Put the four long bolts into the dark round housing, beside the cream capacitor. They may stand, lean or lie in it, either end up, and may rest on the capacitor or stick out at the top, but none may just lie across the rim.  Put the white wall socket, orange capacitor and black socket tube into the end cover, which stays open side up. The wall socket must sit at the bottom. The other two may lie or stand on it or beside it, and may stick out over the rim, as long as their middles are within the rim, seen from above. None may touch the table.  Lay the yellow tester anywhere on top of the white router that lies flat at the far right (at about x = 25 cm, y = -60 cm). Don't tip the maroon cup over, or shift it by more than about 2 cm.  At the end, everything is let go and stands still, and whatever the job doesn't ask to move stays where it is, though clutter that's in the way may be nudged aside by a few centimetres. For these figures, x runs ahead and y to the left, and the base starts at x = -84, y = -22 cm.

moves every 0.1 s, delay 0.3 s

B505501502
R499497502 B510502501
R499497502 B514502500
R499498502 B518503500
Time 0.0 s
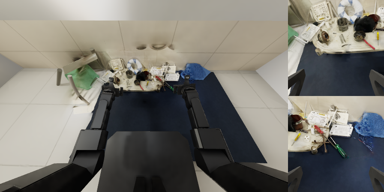C561 R574629346510553584599485498099e580606229 L441632345493555583599516497099e433606228

R499499501 B520504500
B520504500
B520504500
B520504500
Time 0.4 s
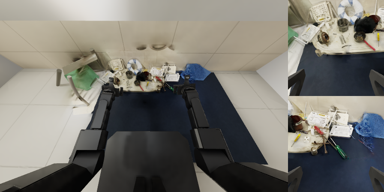C560 R574632355509553584599485499099e581609238 L442636352493555583599516498099e434610235

B520504500
B520504500
B520504500
B519504500
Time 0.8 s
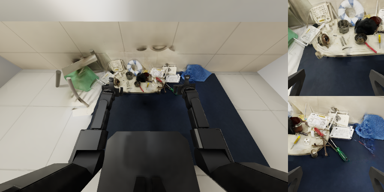C560 R573631346509553584599485498099e579608228 L440635343493555583599516498099e432609226

B519504500
B519504500
B520504500
B520504500
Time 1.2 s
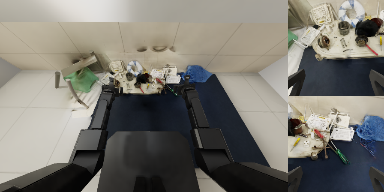C559 R572629351510553584599485498099e578606233 L439633349493555583599516497099e431607232

B520504500
B520504500
B520504500
B520504500
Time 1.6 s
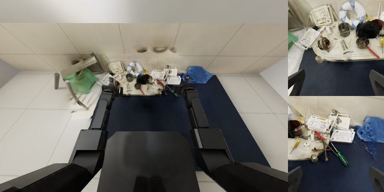C559 R572630354510553584599485497099e577607236 L439634353494555583599516497099e430608236

B520504500
B520504500
B519504500
B519504500
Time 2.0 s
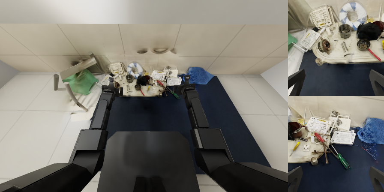C559 R572630352510553584599485497099e577607234 L439633351494555583599516497099e430607234

B519504500
B519504500
B520504500
B520504500
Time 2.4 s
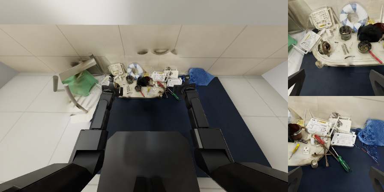C559 R578628349510553584599485498099e584605231 L445632347493555583599516497099e437605230

B520504500
B520504500
B520504500
B520504500
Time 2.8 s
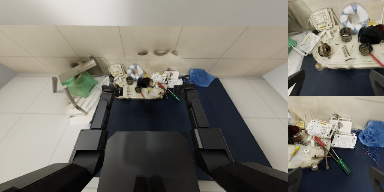C560 R575630349510553584599485497099e580607232 L442634349494555583599516497099e433608232

B520504500
B520504500
B519504500
B519504500
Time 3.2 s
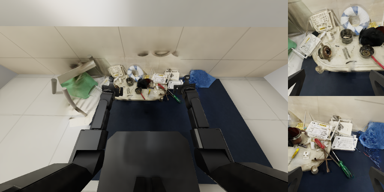C559 R572628353510553584599485498099e578605235 L440632351493555583599516497099e431605234

B519504500
B520504500
B520504500
B520504500
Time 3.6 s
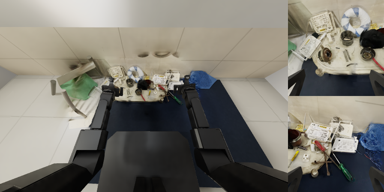C560 R569630351509553584599485499099e577608234 L436634348492555583599516499099e430608231

B520504500
B520504500
B520504500
B520504500
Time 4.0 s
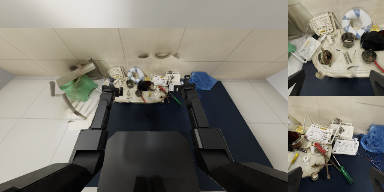C560 R570627348510553584599485497099e576604231 L437631347494555583599516497099e429605230

B520504500
B520504500
B519504500
B519504500
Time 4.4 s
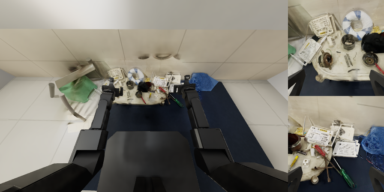C560 R572629352510553584599485498099e578607235 L439633350493555583599516498099e431607233

B519504500
B520504500
B520504500
B520504500
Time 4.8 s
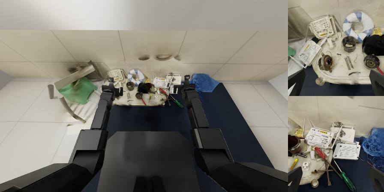C559 R574631348510553584599485498099e579608230 L441635347494555583599516497099e432609230

B520504500
B520504500
B520504500
B520504500
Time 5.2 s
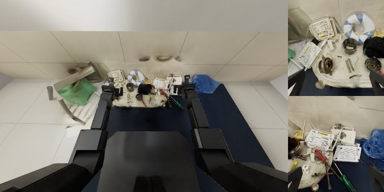C560 R574627350511553584599485497099e579604233 L441631350494555583599516496099e432605233

B520504500
B519504500
B519504500
B519504500
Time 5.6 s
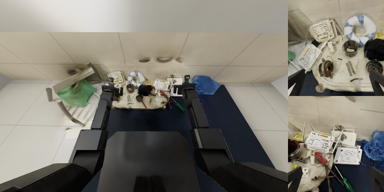C559 R573634352510553584599485498099e579611235 L440638350493555583599516497099e432611233

B520503500
B520503500
B520504500
B520504500
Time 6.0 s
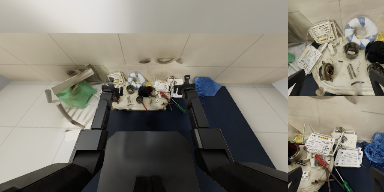C559 R573628350511553584599485497099e578605233 L441632350494555583599516496099e431605233

B520504500
B520504500
B520504500
B520504500
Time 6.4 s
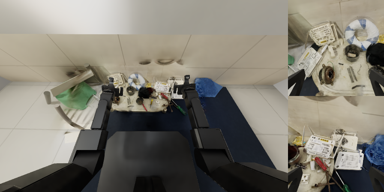C560 R577631349510553584599485497099e582608232 L444635348494555583599516497099e435609231

B519504500
B519504500
B519504500
B520504500
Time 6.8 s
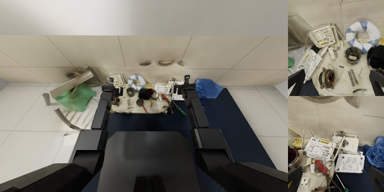C559 R574627353510553584599485497099e579604236 L441631353494555583599516497099e432604236

B520504500
B520504500
B520504500
B520504500
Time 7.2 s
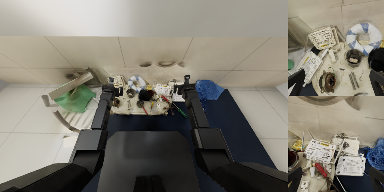C560 R574629349510553584599485498099e580606232 L441633347493555583599516497099e433606230

B520504500
B520504500
B520504500
B519504500
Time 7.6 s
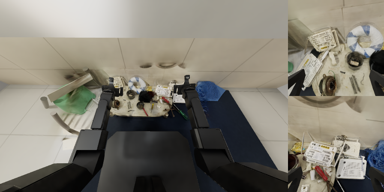C559 R572627350510553584599485498099e578604233 L439631349493555583599516497099e431605232

B519504500
B519504500
B520504500
B520504500
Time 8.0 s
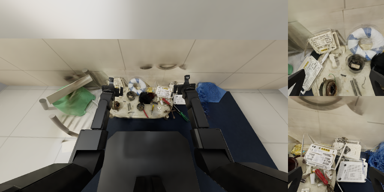C560 R577626348510553584599485498099e583603231 L444630346493555583599516497099e436603229

B520504500
B520504500
B520504500
B520504500
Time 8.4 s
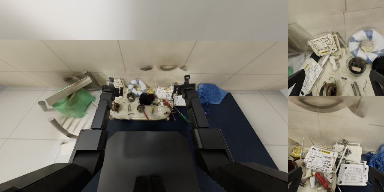C559 R572629352510553584599485497099e578606234 L439633351494555583599516497099e431606234

B520504500
B520504500
B519504500
B519504500
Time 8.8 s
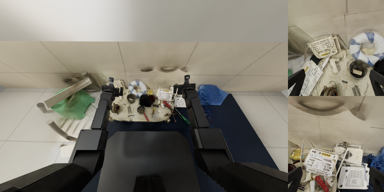C559 R576628352510553584599485498099e583606235 L444632350493555583599516497099e436606233

B519504500
B520504500
B520504500
B520504500
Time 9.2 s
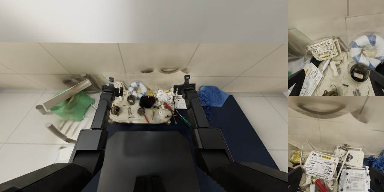C560 R571629351509553584599485498099e578606234 L438633349493555583599516498099e431606232

B520504500
B520504500
B520504500
B520504500
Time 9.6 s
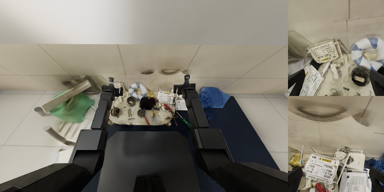C559 R574628351510553584599485497099e580605233 L441632350494555583599516497099e433606233

B520504501
B519504500
B515503500
B510502500
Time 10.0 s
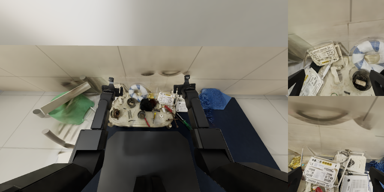C559 R571627349510553584599485498099e577604232 L438631347493555583599516498099e430604230

B505502500
hold
hold
hold
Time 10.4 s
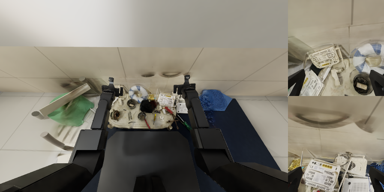C559 R571630352510553584599485498099e577607235 L438634351493555583599516497099e430607234

R496503494497501501500 L502504494496498499500
R491506488495502502500 L505507487493497498500
R477508474490504504500 L515513472486494494500
R468516459484506506500 L522520458479490491500
R457519450482506508500 L526521453478489490500
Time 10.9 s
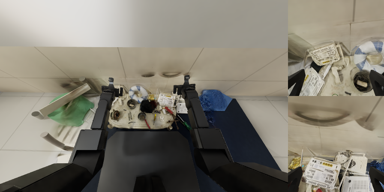C559 R570631351510556582599486497099e575607234 L437635349492559580599516498099e431607233

R457518449481506507500 L523520454478489491500
R459515452482506507500 L517516462482490492500
R461515454483507507500 L514513469485492493500
R468512462486506506500e487500487 L509508480490495496500e504500496
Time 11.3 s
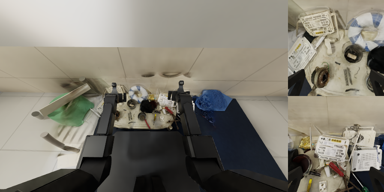C559 R556640332512579561599494488099e563610226 L446645330490585552599505511099e440609227

R473511468488504505500e498500492 L505505488495496498500e498500498
R485506481493500502500 L506502494
R493504487496501501500 L501501496
R497502492
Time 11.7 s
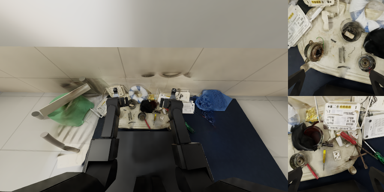C559 R543646317510590542598499479099e553610221 L449649321491592538598501520099e445610225

R497499496e506500500
R500498498e508500501
R502498500
R504499500
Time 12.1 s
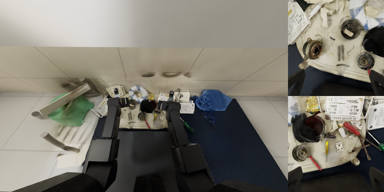C559 R540647313508593536597500478099e553610220 L450650320492593537598501520099e445610225

R503499500
R503499500
R502499500
hold
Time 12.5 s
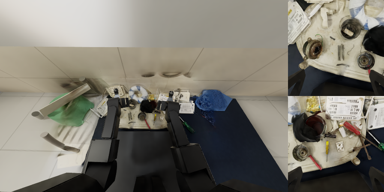C559 R540647312508593536598500478099e554610220 L450650320492593537598501520099e444610225

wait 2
R500507500e501507500 L500507500e500507501
R500515500e501514500 L501514500e500514501
R500521500e500521500 L501521500e500521501
R499527499e500527500 L500527500e500527501
R499531500e500531500 L500531500e500531501
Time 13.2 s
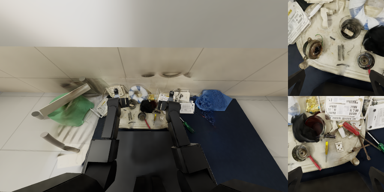C559 R541647313509593536598500478099e555611220 L450650320492593537598501520099e444610225

R500535500e500535500 L499535501e500535501
R500539499e500539500 L499539500e500539501
R501543497e500542500 L499542498e500542501
R501545496e500547500 L499542498e500547501
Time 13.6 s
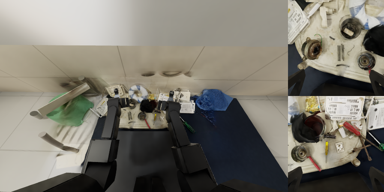C560 R543646311509592537597500478099e558609219 L453648319492592537598501519099e447609224

R501545496e500551500 L499542498e500551501
R501545496e500554500 L500542498e500554501
R502545496e500558500 L500542498e500558501
R502545496e500563500 L501542498e500563501
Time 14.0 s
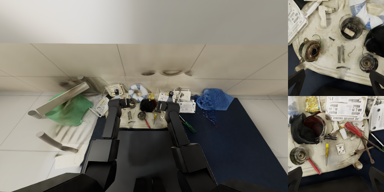C559 R542650314507592539598501480099e559611220 L453654320491592538598501520099e448611224

R502545496e500566500 L500542498e500566501
R503538496e500564500 L500535499e500563501
R503531496e500560500 L500528499e500560501
R503533498e500564500 L500529500e500564501
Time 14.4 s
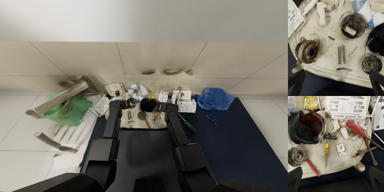C559 R542651314507592539598501480099e559608221 L453655320491592538598501519099e448608224

R503530499e500561500 L500526502e500561501
R503534498e500565500 L500531501e500565501
R503531498e500563500 L500528501e500563501
R503535497e500567500 L500531500e500566501
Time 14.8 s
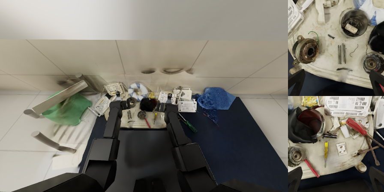C560 R542655310508592537598500479099e558610217 L453658317492593537598501518099e447610222

R503532498e500564500 L500528501e500564501
R503529497e500561500 L500525500e500560501
R503533497e500565500 L500529501e500564501
R503530499e500561500 L500526502e500561501
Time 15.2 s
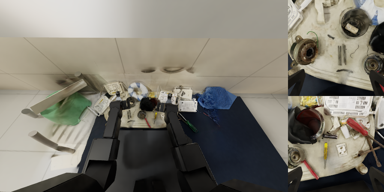C560 R539654312508592538598500478099e555610219 L450658319492593537598501518099e443609224

R503534498e500566500 L500531501e500565501
R503530498e500563500 L500528501e500562501
R503535498e500567500 L500532500e500566501
R503532498e500563500 L500529501e500563501
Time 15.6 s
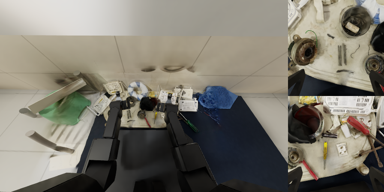C560 R538652316508592538598500479099e554607223 L449655323492593537598501518099e443607227

R503528497e500561500 L500526500e500560501
R502532497e500564500 L500529500e500564501
R503530499e500562500 L500526502e500561501
R503534498e500566500 L500530501e500565501
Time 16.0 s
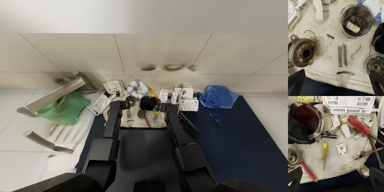C559 R542653312507592537598500480099e558608219 L452656318492593537598501519099e447608223

R503530498e500562500 L500527501e500562501
R503528498e500561500 L500525501e500561501
R503526498e500559500 L500523501e500558501
R503525499e500556500 L500521502e500556501
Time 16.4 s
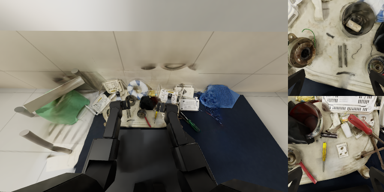C560 R543655311508592538598500478099e558610218 L454658319492593537598501518099e447610224

R503523500e500555500 L500521502e500555501
R503522500e500552500 L500522502e500552501
R503522500e500551500 L500521502e500550501
R503522500e500549500 L500521501e500549501
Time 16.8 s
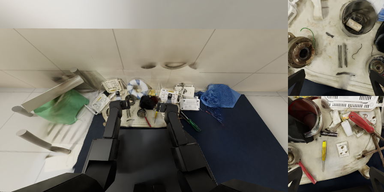C559 R543652314507593536598501480099e559608221 L454655320492593536598501519099e448608225

R503522500e500547500 L499521502e500547501
R503522500e500544500 L499521501e500544501
R503522500e500542500 L499522501e500542501
R503522500e500541500 L498521501e500541501
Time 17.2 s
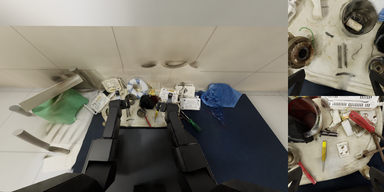C559 R539652310507593536598501479099e555610218 L450655318493593536598501519099e443610223

R503522500e500539500 L498522501e500539501
R503522500e500536500 L498521501e500537501
R502522500e499534500 L498522501e500534501
R502521500e500531500 L498520501e500531501
